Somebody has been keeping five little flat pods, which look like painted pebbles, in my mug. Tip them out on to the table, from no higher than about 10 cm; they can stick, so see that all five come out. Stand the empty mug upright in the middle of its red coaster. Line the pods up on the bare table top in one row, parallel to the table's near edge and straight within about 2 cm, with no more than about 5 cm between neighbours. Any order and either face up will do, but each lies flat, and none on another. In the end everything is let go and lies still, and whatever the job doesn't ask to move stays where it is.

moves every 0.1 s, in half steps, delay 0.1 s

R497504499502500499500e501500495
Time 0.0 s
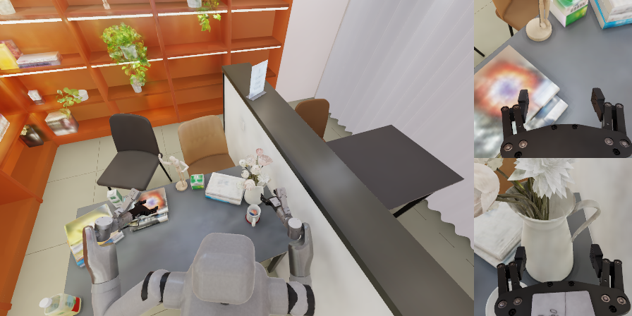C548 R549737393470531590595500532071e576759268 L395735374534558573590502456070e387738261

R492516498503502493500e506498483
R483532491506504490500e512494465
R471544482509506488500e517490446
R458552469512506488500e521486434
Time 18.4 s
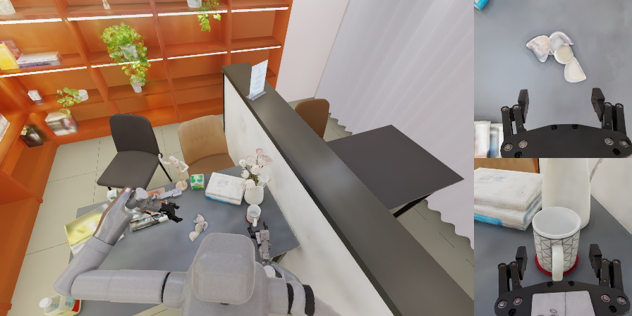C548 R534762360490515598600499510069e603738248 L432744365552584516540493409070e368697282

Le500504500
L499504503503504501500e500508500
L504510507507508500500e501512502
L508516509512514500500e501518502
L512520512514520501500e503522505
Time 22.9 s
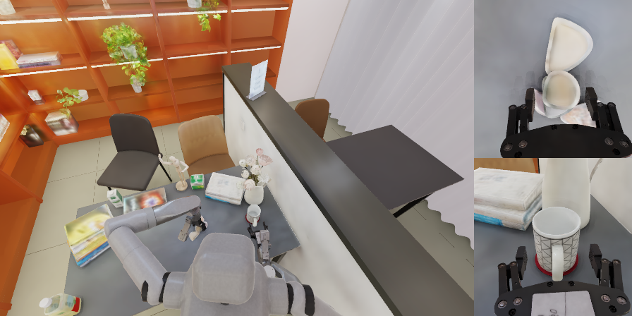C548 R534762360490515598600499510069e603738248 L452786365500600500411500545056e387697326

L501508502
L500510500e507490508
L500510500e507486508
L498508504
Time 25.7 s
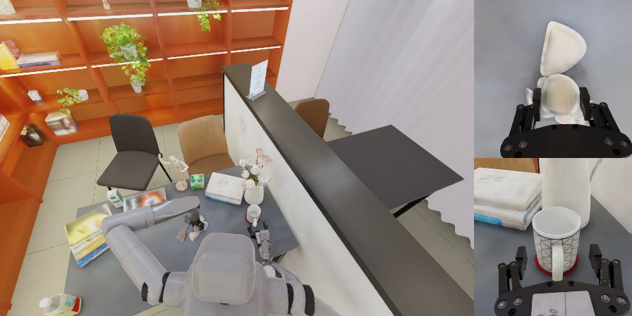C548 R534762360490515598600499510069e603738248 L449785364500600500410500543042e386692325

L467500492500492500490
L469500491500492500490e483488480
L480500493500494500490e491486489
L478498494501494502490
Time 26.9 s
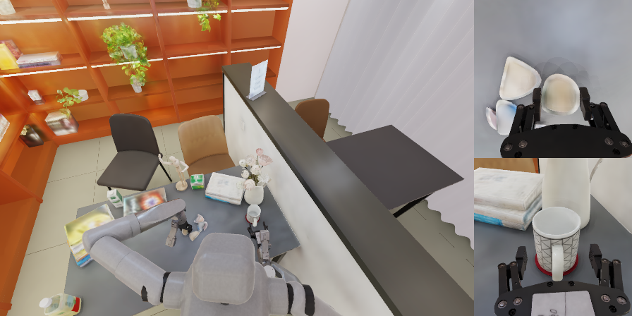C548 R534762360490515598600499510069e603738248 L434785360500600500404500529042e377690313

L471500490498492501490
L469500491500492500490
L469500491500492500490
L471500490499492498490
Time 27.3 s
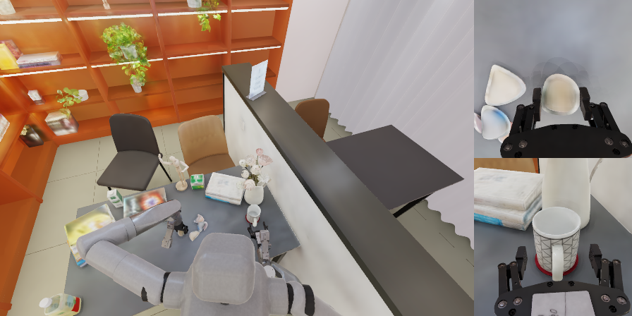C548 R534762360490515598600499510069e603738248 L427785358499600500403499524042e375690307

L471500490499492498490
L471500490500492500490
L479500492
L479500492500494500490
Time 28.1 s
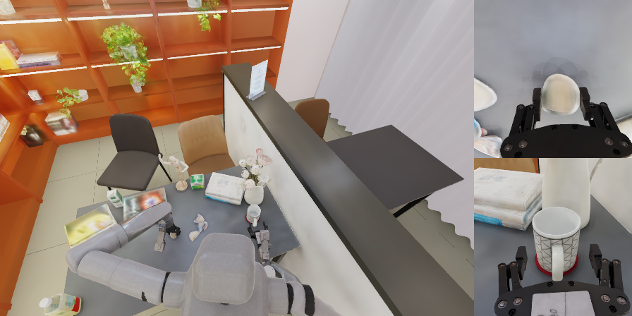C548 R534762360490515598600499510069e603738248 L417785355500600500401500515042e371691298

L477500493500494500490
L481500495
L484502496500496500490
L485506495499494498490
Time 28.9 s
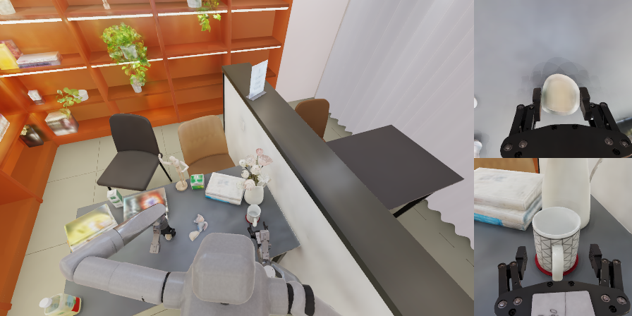C548 R534762360490515598600499510069e603738248 L411786353500600500400500509042e369691293

L487506494500496500490
L490506494
L490506494500496500490
L491504496
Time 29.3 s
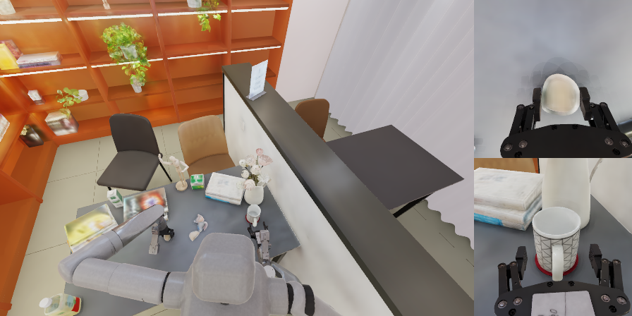C548 R534762360490515598600499510069e603738248 L409787352500600500400500508042e369691291

L493506497
L496508498
L496510498
L495510499
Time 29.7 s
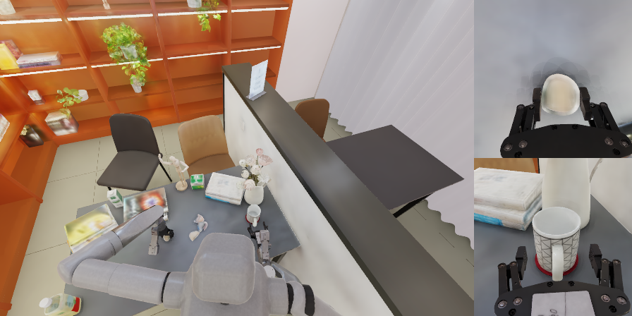C548 R534762360490515598600499510069e603738248 L408788352500600500400500507042e369691291

L496510498
L496512498
L496512498
L496510498
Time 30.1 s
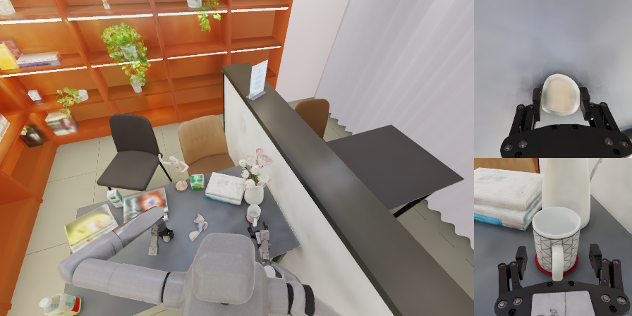C548 R534762360490515598600499510069e603738248 L408790352500600500400500507042e369691291

L497506499
L499504498
hold
hold
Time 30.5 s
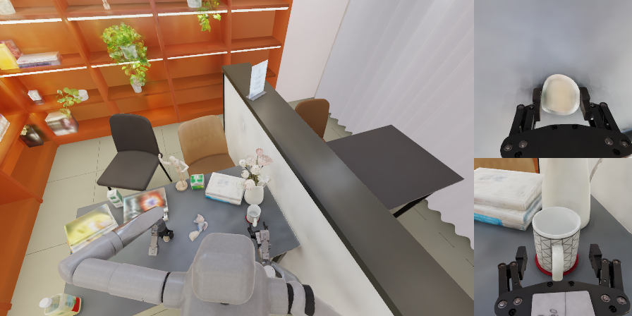C548 R534762360490515598600499510069e603738248 L408791352500600500400500507042e369692291

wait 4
L499500498500500500514
L499498498500500500512
L500486500500500500510
L499474503
L501466506
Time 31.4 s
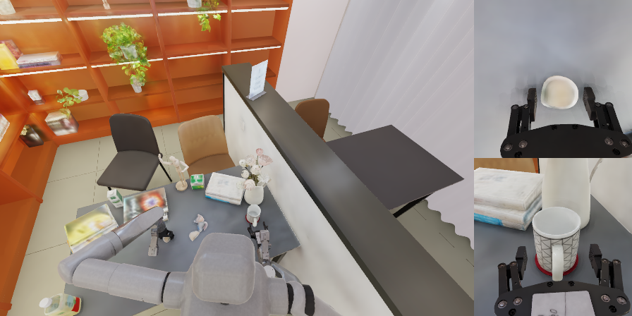C548 R534762360490515598600499510069e603738248 L407790351500600499400500506052e369692291

L501464506
L501476506
L501490506
L502496503
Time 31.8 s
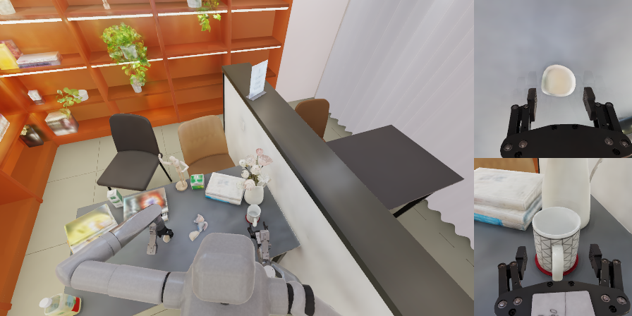C548 R534762360490515598600499510069e603738248 L407785351500600499400500506052e369691289

L501496502
L501496502
L502496503
L500496504
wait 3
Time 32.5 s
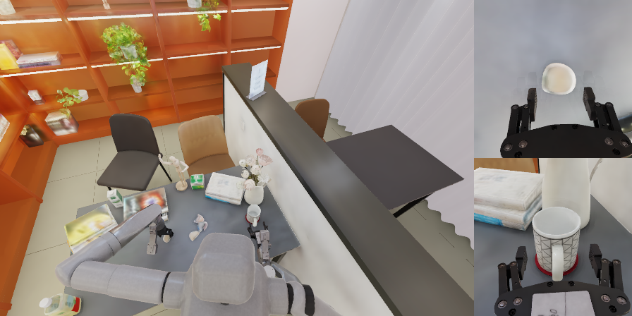C548 R534762360490515598600499510069e603738248 L407785352500600500400500506052e369691290

hold
L517500509e502498515
L563498528503502498500e513496553
L617496544505504497500e527494596
L651494535e542494622
L659496513498506501500e556496625
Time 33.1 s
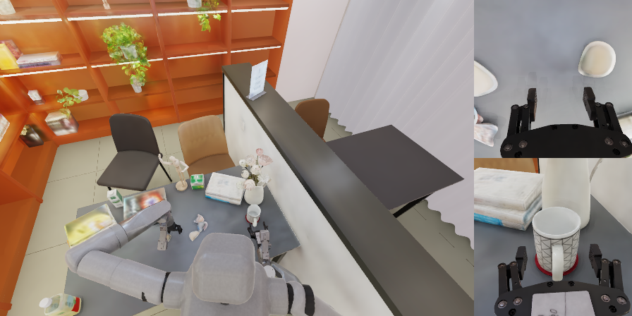C548 R534762360490515598600499510069e603738248 L419784357501600502400501506052e371690298

L637500491495506503500e559498607
L589500485495504503500e544500569
L537502492e520500530
L510502497
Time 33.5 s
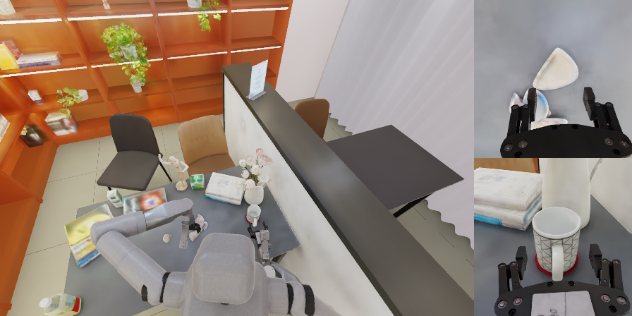C548 R534762360490515598600499510069e603738248 L445783357500600500400500508052e381690319

hold
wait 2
L501514497
L499526498
L499522498
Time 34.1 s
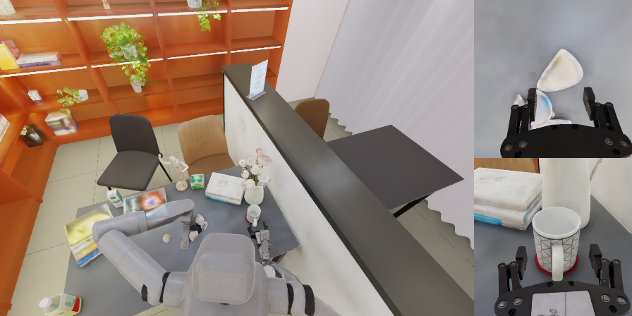C548 R534762360490515598600499510069e603738248 L446785357500600500400500508052e382690320

L499522498
L500526500e509492511
L499522498e509488511
L497514502
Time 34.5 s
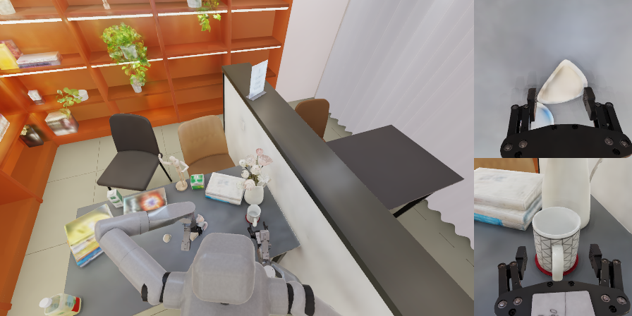C548 R534762360490515598600499510069e603738248 L446789356500600499400500508052e383691321

L498512504
L486508504
L476504503
L467502503
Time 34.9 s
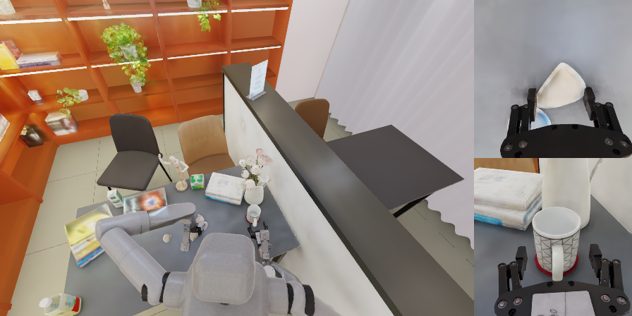C548 R534762360490515598600499510069e603738248 L445791357500600500400500508052e383690321

L469502502
L467502503
L464504503
L462504502
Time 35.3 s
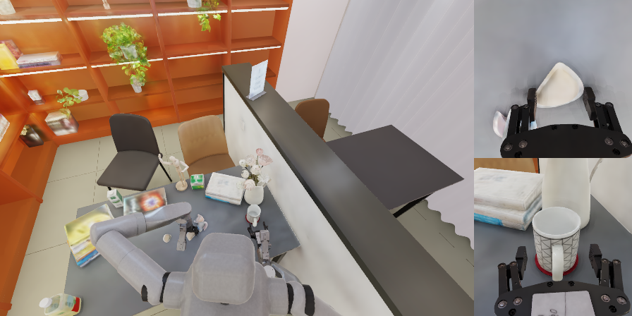C548 R534762360490515598600499510069e603738248 L440791357501600500400501509052e381690318

L465504500
L465504500e491492485
L463504501e490492483
L459504501
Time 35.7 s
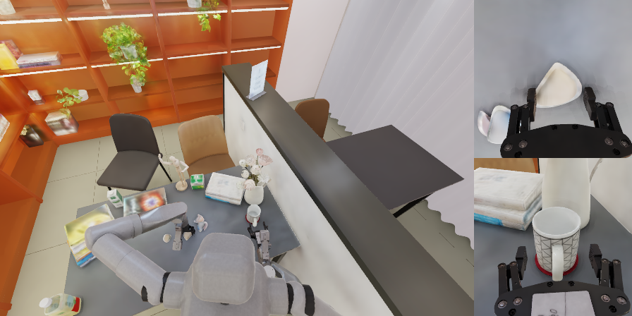C548 R534762360490515598600499510069e603738248 L435791358501600500400501509053e378689314

L463506501
L465506500
L463506501
L463506501
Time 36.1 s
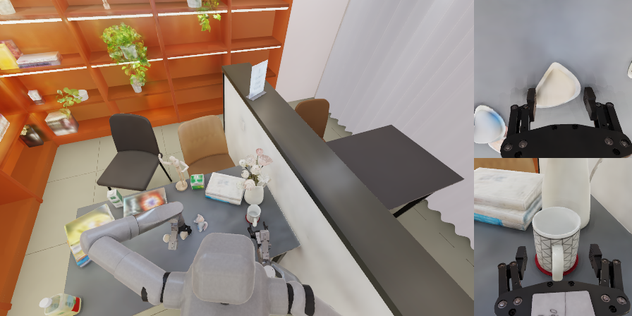C548 R534762360490515598600499510069e603738248 L430791358501600500400501509053e377689311

L467506499
L468506498
L477494497
L485482498
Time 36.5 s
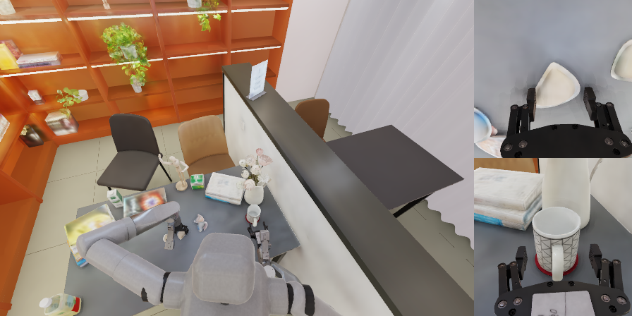C548 R534762360490515598600499510069e603738248 L426790359501600500400501508053e375689309

L493472500
L498468501
L499468503
L501478502
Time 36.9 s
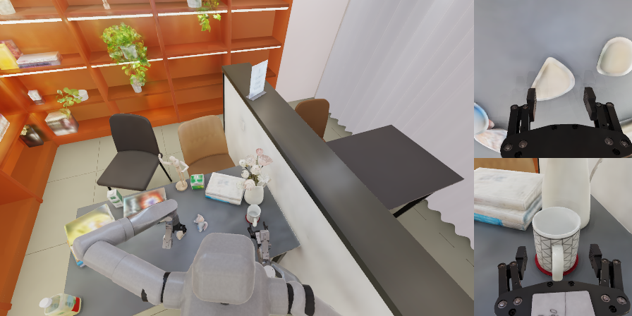C548 R534762360490515598600499510069e603738248 L424786358500600499400500508053e374688306

L499488503
L500496500
hold
hold
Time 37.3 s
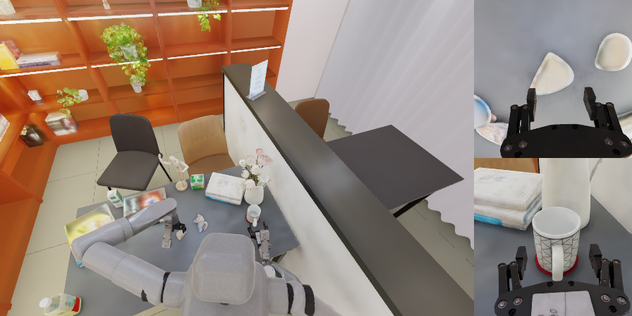C548 R534762360490515598600499510069e603738248 L424784358500600500400500508053e374687306

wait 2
L502498503502498499500e501500502
L511500510501492497500e504498507
L523500519501484495500e509496518
L532500530503476493500e514494527
L539500535503468493500e518494534
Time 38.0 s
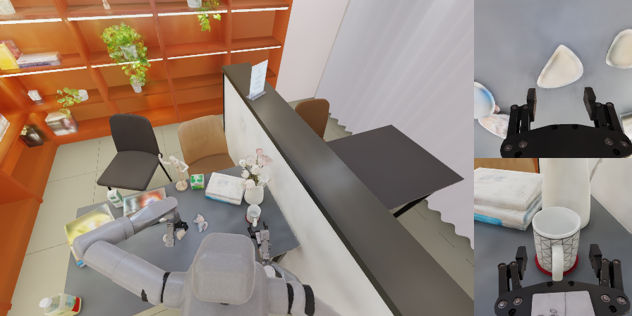C548 R534762360490515598600499510069e603738248 L427783360502600501400502502053e374687307

L542500540501462495500e522492541
L543502542501458495500e527492545
L543502544501454495500e529490545
L539502542498452497500e532490546
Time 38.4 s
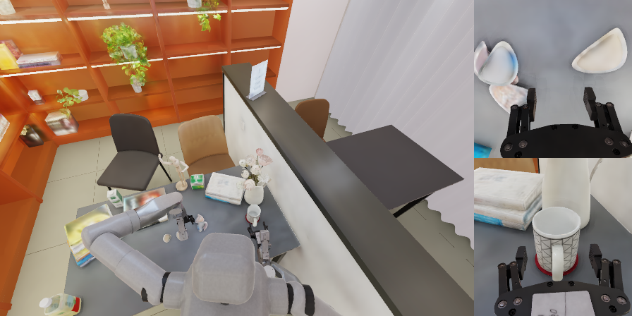C548 R534762360490515598600499510069e603738248 L437783369507600504405508470053e379685316

L535500540497450499500e535490547
L530502535498450504500e538490545
L528502528496452505500e539490542
L525502522496456505500e537492539
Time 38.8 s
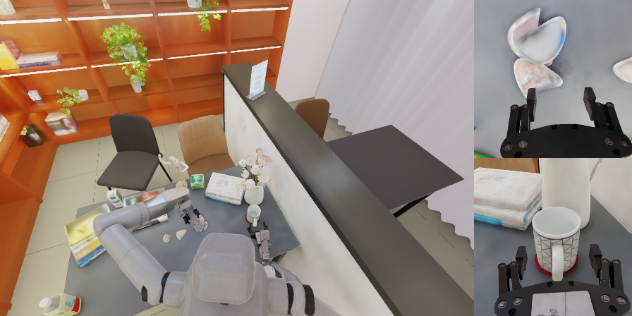C548 R534762360490515598600499510069e603738248 L444783376507600504423508437053e386683324

L519502517494460506500e534492533
L515502510494464506500e532494530
L511500507495470508500e528494523
L508500505497480507500e522496517
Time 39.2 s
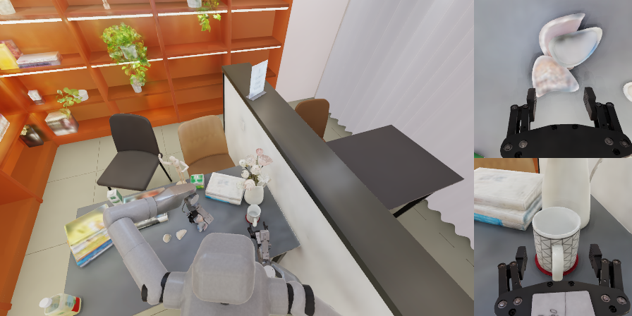C548 R534762360490515598600499510069e603738248 L448783378503600501442503418053e392682330

L505500504498488504500e513498511
Le506498506
hold
hold
